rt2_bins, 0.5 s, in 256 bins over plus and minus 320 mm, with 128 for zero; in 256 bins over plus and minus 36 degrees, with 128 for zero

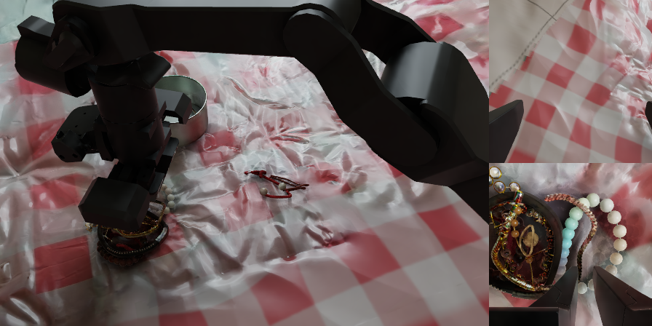R 438 -98 27, -1 1 -100, 60 -80 -1, 11. L 353 309 293, 78 1 -63, 1 -100 0, 86. Camera 125 16 465, 48 -41 -78, -64 -76 0

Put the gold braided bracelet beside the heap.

0 128 128 124 128 128 128 223 128 128 128 128 128 128 0
